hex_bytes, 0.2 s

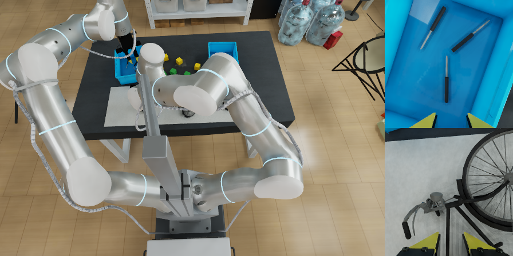R -305 959 679, -41 90 12, 91 39 13, 16. L -352 886 886, 0 100 1, 88 -1 48, 21. Camera 1000, -2 89 45, 100 2 0

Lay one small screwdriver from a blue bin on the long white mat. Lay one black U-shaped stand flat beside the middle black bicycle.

81E8475A97FE7FE808CB5800800800800800800BF5
